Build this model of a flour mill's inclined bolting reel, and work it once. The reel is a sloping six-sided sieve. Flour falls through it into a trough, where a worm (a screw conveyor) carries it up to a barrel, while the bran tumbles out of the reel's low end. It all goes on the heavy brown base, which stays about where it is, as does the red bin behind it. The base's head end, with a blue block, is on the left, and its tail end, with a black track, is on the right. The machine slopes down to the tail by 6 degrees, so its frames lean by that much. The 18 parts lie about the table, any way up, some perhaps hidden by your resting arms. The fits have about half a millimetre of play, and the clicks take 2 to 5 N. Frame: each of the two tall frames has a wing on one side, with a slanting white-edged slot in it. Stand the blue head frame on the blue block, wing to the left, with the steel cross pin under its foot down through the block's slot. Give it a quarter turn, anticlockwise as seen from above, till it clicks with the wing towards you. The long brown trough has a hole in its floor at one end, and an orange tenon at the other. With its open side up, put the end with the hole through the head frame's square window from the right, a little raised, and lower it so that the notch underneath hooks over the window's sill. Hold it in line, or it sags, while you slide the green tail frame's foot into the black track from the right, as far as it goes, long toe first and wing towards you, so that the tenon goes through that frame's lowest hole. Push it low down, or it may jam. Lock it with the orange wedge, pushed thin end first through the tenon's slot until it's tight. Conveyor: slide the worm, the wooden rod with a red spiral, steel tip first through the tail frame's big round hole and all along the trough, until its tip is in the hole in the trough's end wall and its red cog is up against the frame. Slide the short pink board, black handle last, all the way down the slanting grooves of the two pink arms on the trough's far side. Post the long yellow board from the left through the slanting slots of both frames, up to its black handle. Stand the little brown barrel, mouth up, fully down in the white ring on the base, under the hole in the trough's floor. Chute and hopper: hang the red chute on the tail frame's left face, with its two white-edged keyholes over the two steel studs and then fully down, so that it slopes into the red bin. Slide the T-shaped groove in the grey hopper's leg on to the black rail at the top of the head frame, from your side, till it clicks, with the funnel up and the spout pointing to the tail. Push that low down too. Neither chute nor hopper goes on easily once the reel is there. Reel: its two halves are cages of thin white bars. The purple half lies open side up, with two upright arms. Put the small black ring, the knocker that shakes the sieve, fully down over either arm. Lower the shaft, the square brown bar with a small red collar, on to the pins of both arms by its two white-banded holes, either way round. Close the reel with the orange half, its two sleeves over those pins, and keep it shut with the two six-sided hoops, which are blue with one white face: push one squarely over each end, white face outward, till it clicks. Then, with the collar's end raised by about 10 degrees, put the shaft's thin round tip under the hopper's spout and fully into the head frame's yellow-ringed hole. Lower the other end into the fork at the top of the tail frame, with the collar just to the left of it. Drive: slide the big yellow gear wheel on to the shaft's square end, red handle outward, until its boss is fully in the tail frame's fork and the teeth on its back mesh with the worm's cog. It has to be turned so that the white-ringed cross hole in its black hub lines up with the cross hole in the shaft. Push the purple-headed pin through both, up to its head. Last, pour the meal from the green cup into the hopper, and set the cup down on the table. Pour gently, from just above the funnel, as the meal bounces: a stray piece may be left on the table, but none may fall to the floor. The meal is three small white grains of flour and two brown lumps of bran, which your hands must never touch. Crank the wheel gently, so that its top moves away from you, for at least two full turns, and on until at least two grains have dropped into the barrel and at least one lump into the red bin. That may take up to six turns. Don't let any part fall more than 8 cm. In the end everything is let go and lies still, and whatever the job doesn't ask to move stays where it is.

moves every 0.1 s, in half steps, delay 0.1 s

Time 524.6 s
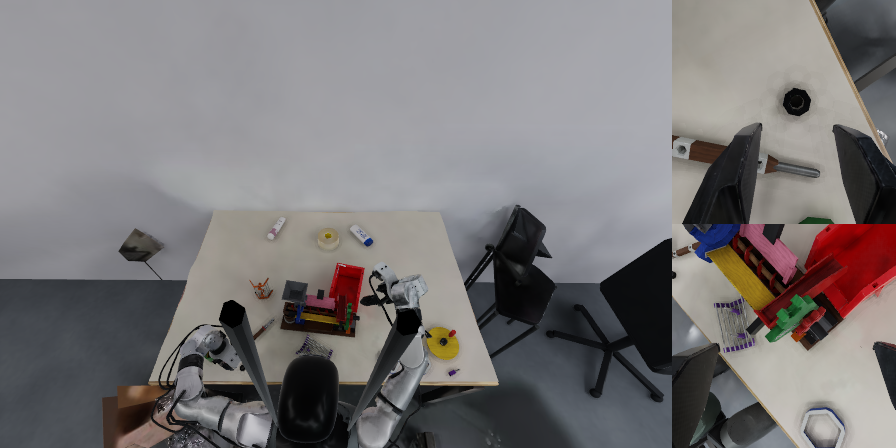C549 R526702349440577519567536565082e545674300 L417758313528594481447499415041e410701282

L509540488498516508500
L505536490498508504500
L505532490
L504522492
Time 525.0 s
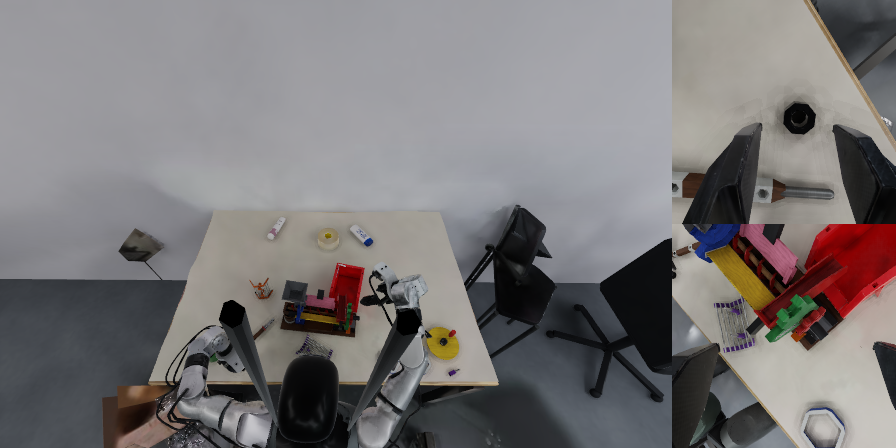C549 R526702349440577519567536565082e545674300 L419763312524595479441497419041e410703283

L498510494
L500508496498502502460
L500506496498502502460
L500506496498502502472
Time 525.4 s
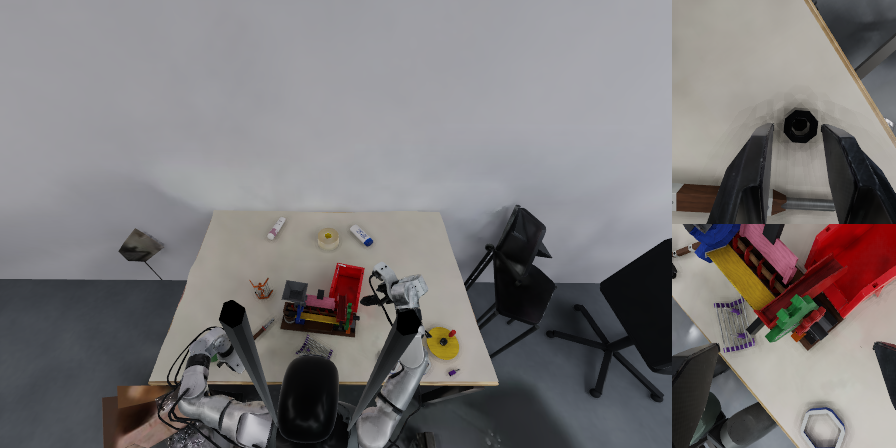C549 R526702349440577519567536565082e545674300 L419764311524595479441497419018e410704283

L500504496498500502481
L500504496500500502482
L500504496500500502482
L500494496
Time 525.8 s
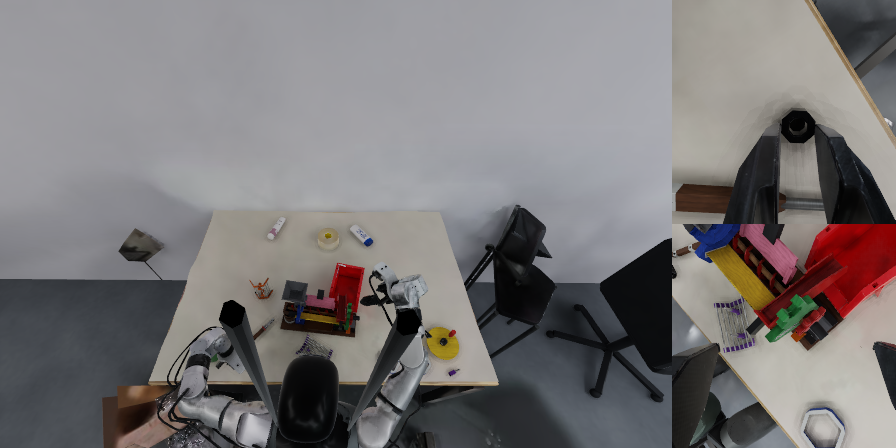C549 R526702349440577519567536565082e545674300 L419764311523595480441497419018e410703282

L500484496
L500470498
L502460502
L504468504
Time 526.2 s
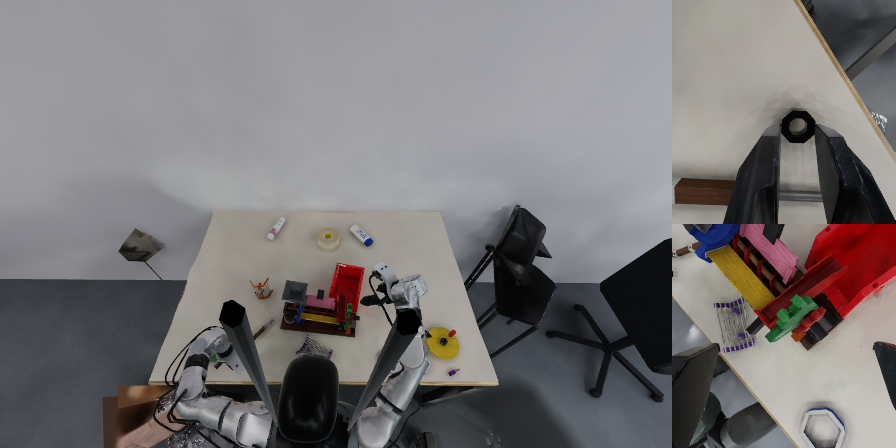C549 R526702349440577519567536565082e545674300 L418761310522595478441495419018e410701282

L506482506
L506492506
L502494506
L502494506
